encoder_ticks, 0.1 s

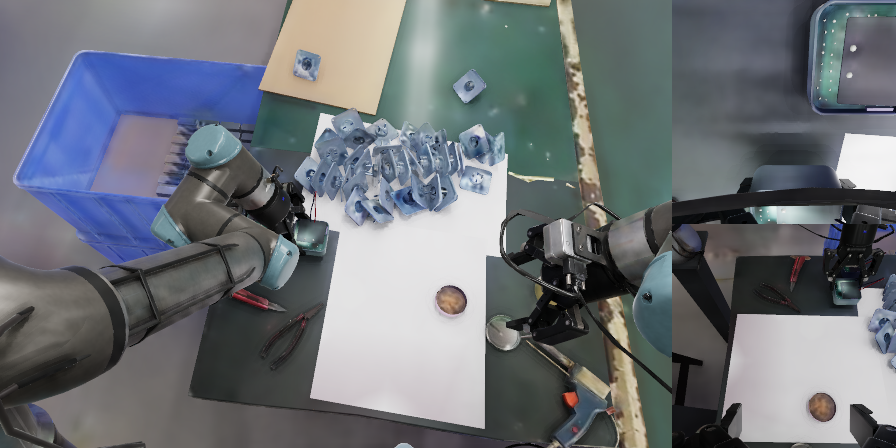R joints 53 -109 112 -77 -70 51, 360 -247 290, -1 42 -91, 100 1 0, 87. L joints 68 -68 119 -151 -113 66, 516 84 39, 0 -41 -91, 100 0 0, 69. Camera 126 -41 902, 44 7 -89, 15 -99 0
2656,810,3321,1169,1248,2625,87,2820,1278,3403,331,766,2800,69

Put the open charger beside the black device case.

2656,810,3321,1169,1248,2625,88,2842,1293,3401,327,761,2823,29
